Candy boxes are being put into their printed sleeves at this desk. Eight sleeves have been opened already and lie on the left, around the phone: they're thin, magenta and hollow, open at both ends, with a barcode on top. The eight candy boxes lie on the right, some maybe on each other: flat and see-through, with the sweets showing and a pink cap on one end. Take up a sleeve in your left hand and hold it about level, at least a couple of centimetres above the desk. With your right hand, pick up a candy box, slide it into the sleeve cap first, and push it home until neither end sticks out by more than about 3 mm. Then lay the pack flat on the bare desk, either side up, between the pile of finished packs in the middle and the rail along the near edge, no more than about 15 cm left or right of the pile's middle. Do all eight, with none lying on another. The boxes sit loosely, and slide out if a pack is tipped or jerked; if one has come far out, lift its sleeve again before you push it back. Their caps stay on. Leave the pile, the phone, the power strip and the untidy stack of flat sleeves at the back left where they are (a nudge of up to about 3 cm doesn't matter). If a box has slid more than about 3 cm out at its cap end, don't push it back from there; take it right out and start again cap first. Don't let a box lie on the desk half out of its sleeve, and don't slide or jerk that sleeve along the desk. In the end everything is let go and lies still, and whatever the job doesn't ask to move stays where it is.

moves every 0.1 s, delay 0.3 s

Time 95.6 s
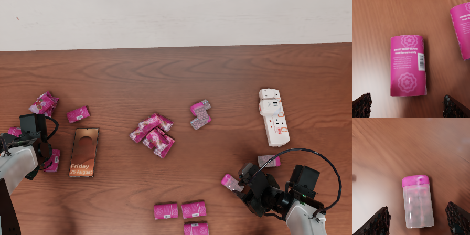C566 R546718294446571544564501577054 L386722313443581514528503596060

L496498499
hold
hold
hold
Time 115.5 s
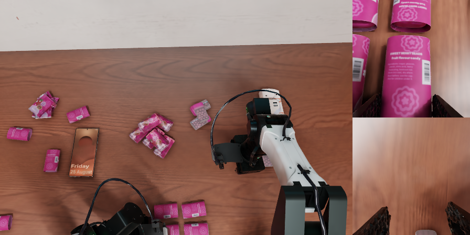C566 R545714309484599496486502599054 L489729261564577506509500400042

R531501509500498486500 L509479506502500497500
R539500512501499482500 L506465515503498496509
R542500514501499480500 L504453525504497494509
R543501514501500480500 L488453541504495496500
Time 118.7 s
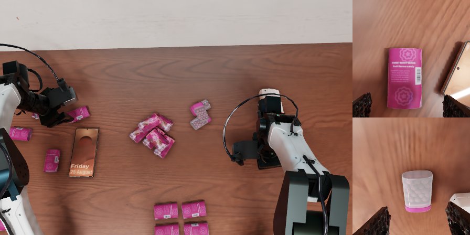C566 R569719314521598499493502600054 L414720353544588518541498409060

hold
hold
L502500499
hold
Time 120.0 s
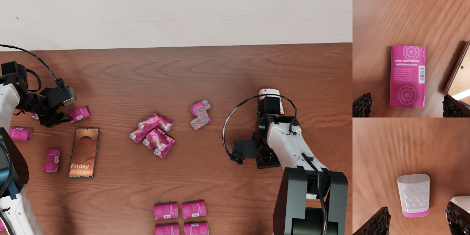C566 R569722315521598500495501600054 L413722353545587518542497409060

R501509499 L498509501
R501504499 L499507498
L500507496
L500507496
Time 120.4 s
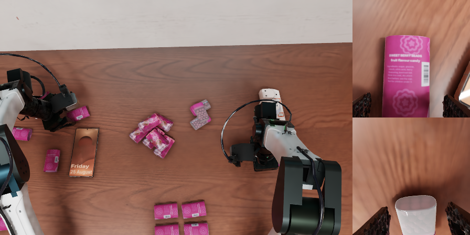C566 R569728315521598499497501600054 L413729353545587518542497410060

L500507496
L500507496
L500506496
L500504497
L499502499
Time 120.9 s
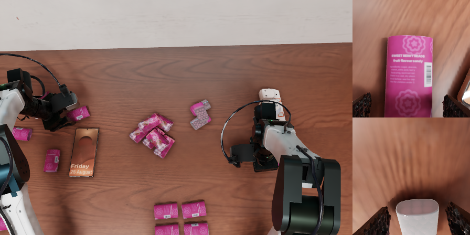C566 R569730315521598499496502600054 L413729353545587519542498409060

hold
hold
hold
hold
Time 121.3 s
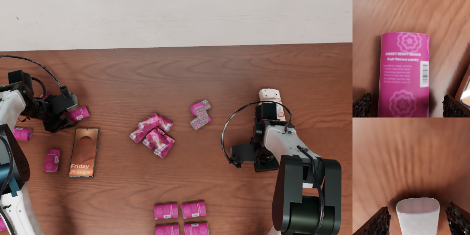C566 R570730315521598499495502600054 L413730352545587518542497409060

R500499500500500500476 L499500500500500500476
R500499500500500500476 L499500500500500500476
R500491506502500499489 L498489504502500501489
R501482511504500499500 L498478508504500501495
R493472511505505499500 L508473499501499500495
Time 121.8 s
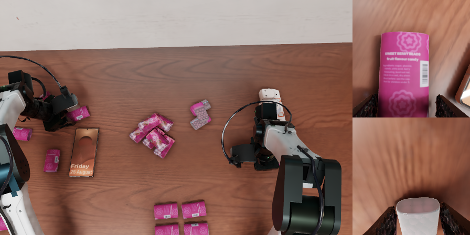C566 R570730315521598499495502600038 L413730352545587518542497409045

R486463514506510499500 L518467492500498500495
R468466515507528500506 L533464477501495500505
R451474515506544501500 L545461464504492501500
R440481513506559500500 L556461454505490500500
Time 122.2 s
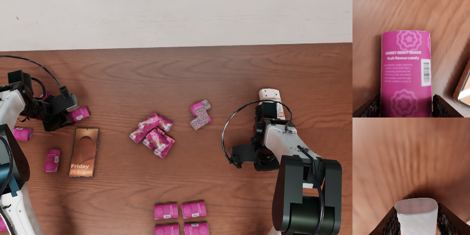C566 R570729314521598496495505600035 L413730352546587517542496409042

R437488511505569499500 L560466446502488499500
R435492509504574499500 L558473441500485499500
R435491508504577498500 L557477440499484499500
R433490508503578498500 L556479440499483498500
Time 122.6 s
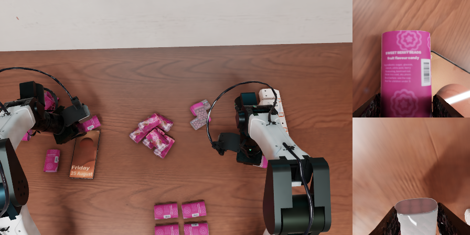C566 R555720314519598488532505595035 L427724338544587521546498411042

R432489507502578499500 L554480441499482498500
R430490506501578499500 L552481441499481498500
R430489504500578500500 L551483442499481498500
R428485505500577502500 L550484443499479498500
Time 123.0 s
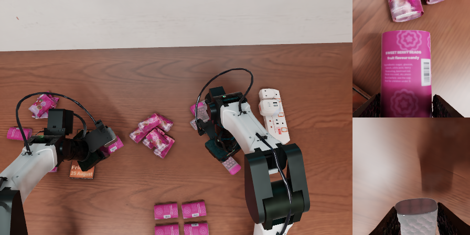C566 R535718314510597479585502552035 L448720318542587525554499416042

R427481507500577504500 L548485444499478498500
R441490502499566501500 L540487453499478498500
R457497495496556498500 L532489464500477497500
R471498487496538498500 L512498484501480499500
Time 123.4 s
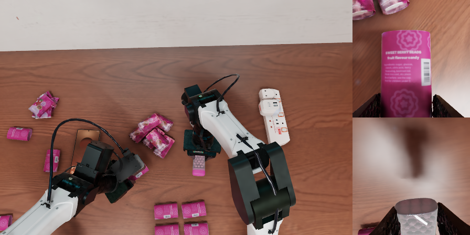C566 R518717313497597478600501492035 L466716299540588527559499419042

R478497481497524498500 L498505498502484501500
R485494485499513499500 L493503506503489501500
R489488494502507501500 L495500505502493501500
R493486501503504501500 L497498503502495500500
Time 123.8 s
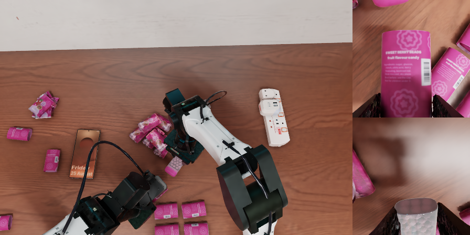C566 R503717312487597481581500441035 L481715283537588529567497425042

R494486501503503501500 L498497502502496500500
R494487501503502501500 L499497502502496499500
R494487502504501502500 L499497502502497499500
R495488502503501502500 L500497501
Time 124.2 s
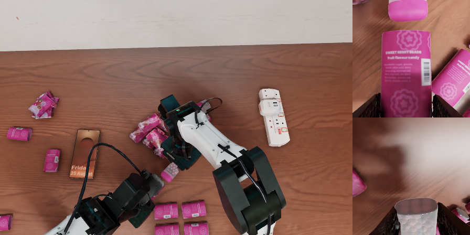C566 R501719308487597479575496433035 L479717284533589533572499431042

R496492501 L500496500
R498497500 L501496500
R498499501 L501496500
L501497500
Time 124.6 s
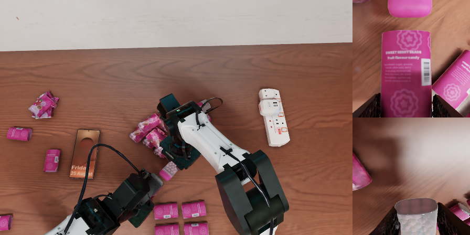C566 R500716309486597482574498432035 L478717285532589534574500433042

L501498500
R499499502
hold
hold
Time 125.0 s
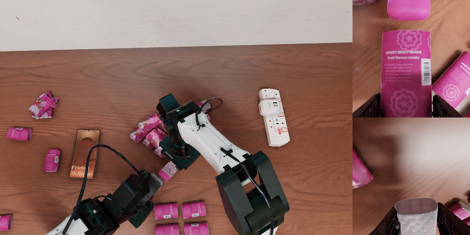C566 R500716308485597482573498432035 L478716285532588535574500433042

hold
hold
hold
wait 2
R497501497
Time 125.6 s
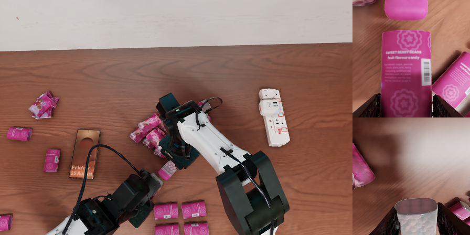C566 R499716309485597482573499432035 L478716285532588535574500433042

R494501494
R490500489
R489500486
R489500485
R491501484
R495503486
R497503488
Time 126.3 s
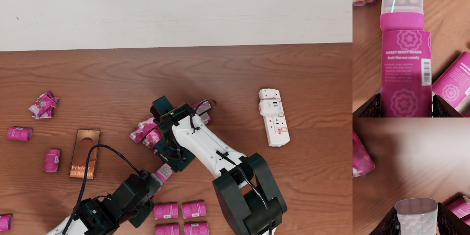C566 R496715307485597482574499433035 L478716285532588535574500433042

R497503489 L502499500
R497503490 L502499500
R497503490 L502499500
R497503490 L502499500
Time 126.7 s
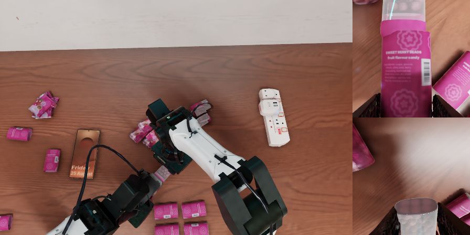C566 R495715305486598484574499432035 L478716285531588536575501434042

R497502491 L502499500
R502501497
R504501501
R504501502
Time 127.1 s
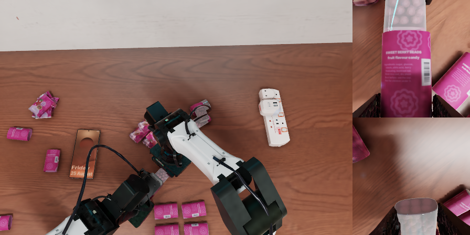C566 R493715303485597483574499433035 L478716285532588536575500433042

R504501502
R504501502
R503501501
R502500501
R502500501
R502500502
R502500502
R501500502
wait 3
R495500494501499499500
R489500488
R490500488501499497508
R490501488500498496500
R495501492500499497523
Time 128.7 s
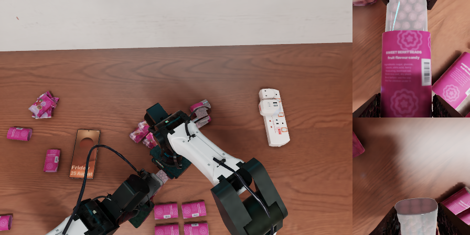C566 R493716302485597482574499432035 L478716285532588536574500433042

R496501495500500498523
R510501511500499499512
R523501526
R519501525494498505460
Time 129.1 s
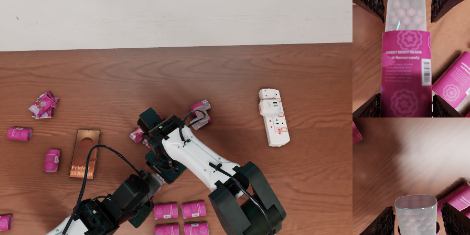C566 R491715300487598483575498433051 L478716285532588535574500433042

R508503517489497511460
R496509502484495514481
R489509495482495517500
R482507492486495515500
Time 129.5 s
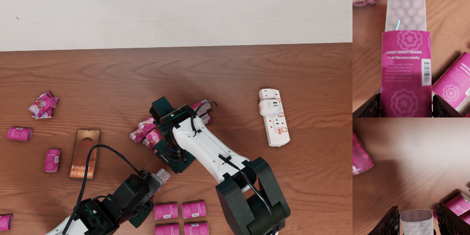C566 R497714306486598484573499431036 L478716285532588536574500433042

R478505490490495512500
R474503482494497508500
R473503476495500504500
R475503474495500502500
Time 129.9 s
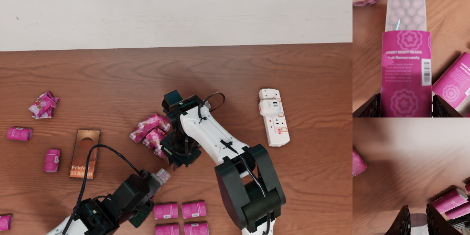C566 R498715306476592469574497433017 L478716285532588536574500433042

R481500477495501502500
R486496486497502503500
R488496489497502502500
R490498490497501502500
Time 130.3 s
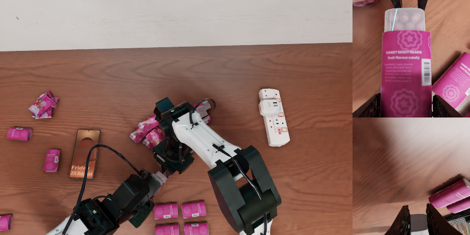C566 R493716301475590466576496435017 L478716285532588536574500433042

R491499491498500502500
R492499492498500502500
R492498492498500502500
R493498493498500502500
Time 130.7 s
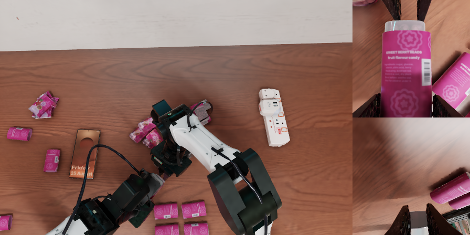C566 R491716299474590466575496434017 L478716285532588536574500433042

R493498493498500502500
R494499494
R496499496
R498500498
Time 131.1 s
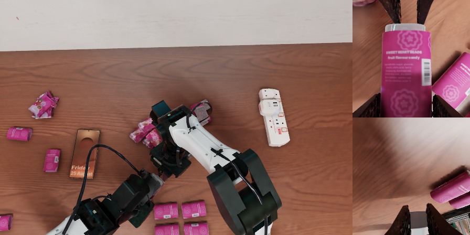C566 R490716298474590465575496434017 L478716285532588536574500433042

hold
hold
hold
R503500506500499501500
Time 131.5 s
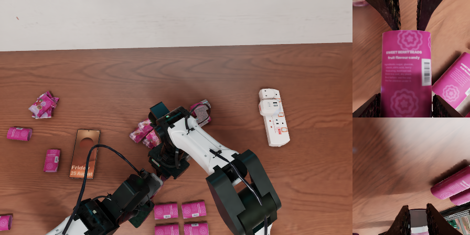C566 R489716297473589464575496434017 L478716285532588536574500433042

R506500512
R514500520502498500500 L499497501500502499500
R522500528503497498500 L499495502501503498500
R531501539509490492537 L496496499502509499500
R537503546514482487537 L493498497502513499500
R541501556526472481518 L488502491501520500500
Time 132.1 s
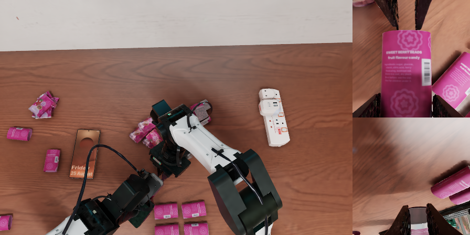C566 R490714299471589465575498434017 L479716285532588535574500432042

R545497563535465478500 L483510484500525501500
R550500561539460476500 L481514478499530502500
R555499558540458475500 L482515476499532502500
R557494549537462477500 L485513477500533500500
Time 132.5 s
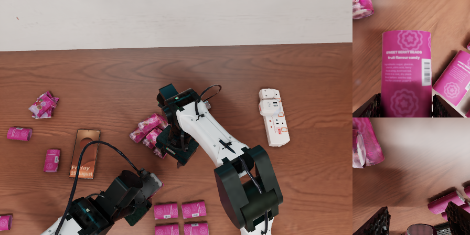C566 R497711310480594474582501442054 L478714286537586535567501426042

R556493544533466478500 L486512476501534499500
R537495527521475484500 L486514475500534499500
R519499510509483489500 L487515474499534499500
R508501502503490493500 L491518479500529498500
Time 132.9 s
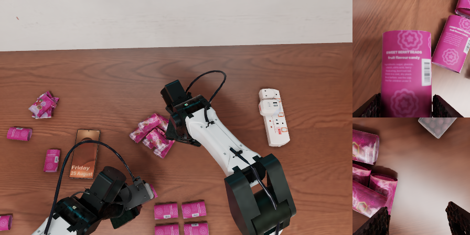C566 R508711331496598521598508482055 L472717282544587522541502409042

R506501503502495495500 L494521483500524497500
R507500503501497496500 L496525484499515498500
R507499504501498496500 L498529484497507500500
R507499504502499496500 L497527484495503501500
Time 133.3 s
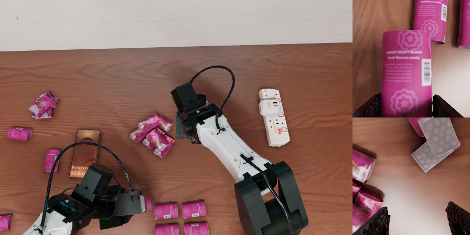C566 R513711335498595533600503499055 L468719279547587510516503401042

R507499504502499496500 L495524484494501501500
R506499503501500497500 L495517485495500501500
R505500502 L495512486495500501500
R503500501 L496510486495500501500
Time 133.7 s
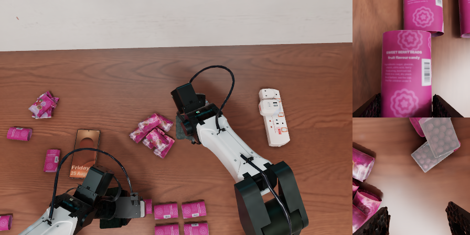C566 R513711335499594533600501501055 L468726278549587508506506400042

R502500501 L496509487495500501500
L496509487495500501500
L495509488496500501500
L496507490496500500500
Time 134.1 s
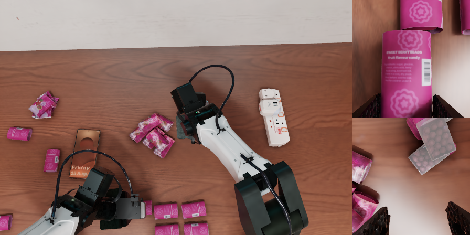C566 R514711336500594534600499502055 L468728278549587507505505400042

L499504494
L500501497
hold
hold
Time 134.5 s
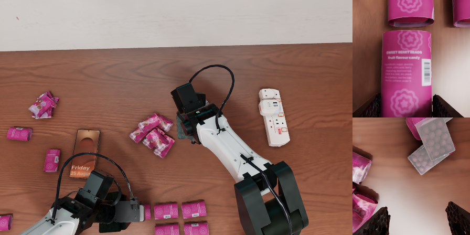C566 R514711336501594534600499502055 L467730275548588504505502400042

hold
hold
hold
hold
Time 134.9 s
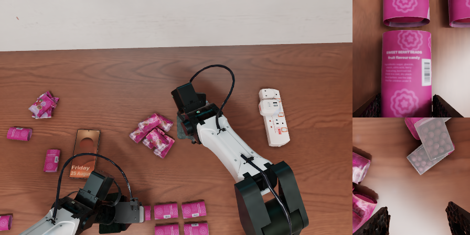C566 R514711336501594534600499502055 L467730275549587503505501400042

R501499504503498500500 L500500500501500500514
R503498508506495500500 L500500500501500500509
R508497515511489501500 L503490505502500499500
R515499515514485500500 L505481511504500498500
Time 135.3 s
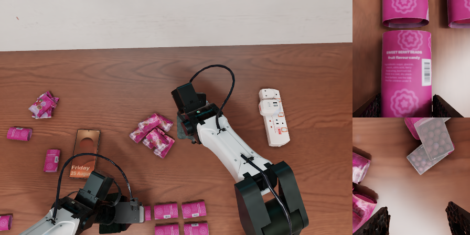C566 R514711336501594534600499502055 L468730274549587503505501400044

R517499514515481500500 L502469514504497497500
R515499513516478500500 L500459519505494495500
R512500512515476501500 L480466523504482494509
R509502511514476502500 L462477527502472493509
